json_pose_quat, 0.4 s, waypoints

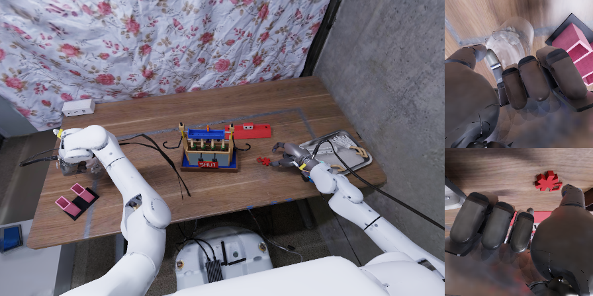R 502 -279 54, 26 46 -85, -87 49 0, 57, tips -51 -122 239, -52 -191 244, -20 -140 138, -1 -142 133, 16 -150 128. L 613 473 130, 44 -38 -82, -33 77 -54, 0, tips -75 157 207, -76 168 212, -43 153 124, -25 150 119, -9 162 112. Camera 41 38 878, 56 -10 -83, -18 -98 0
{"right": {"position": [0.502, -0.279, 0.054], "rotation": [0.239, -0.483, 0.831, 0.140], "gripper": 0.057, "thumb": [-0.051, -0.122, 0.239], "index": [-0.052, -0.191, 0.244], "middle": [-0.020, -0.140, 0.138], "ring": [-0.001, -0.142, 0.133], "little": [0.016, -0.150, 0.128]}, "left": {"position": [0.613, 0.473, 0.130], "rotation": [0.176, -0.227, 0.925, -0.247], "gripper": 0.000, "thumb": [-0.075, 0.157, 0.207], "index": [-0.076, 0.168, 0.212], "middle": [-0.043, 0.153, 0.124], "ring": [-0.025, 0.150, 0.119], "little": [-0.009, 0.162, 0.112]}}

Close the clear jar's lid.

{"right": {"position": [0.501, -0.279, 0.054], "gripper": 0.059, "thumb": [-0.051, -0.123, 0.239], "ring": [-0.001, -0.141, 0.133]}, "left": {"position": [0.607, 0.481, 0.121], "rotation": [0.175, -0.228, 0.926, -0.245], "thumb": [-0.076, 0.157, 0.207]}}
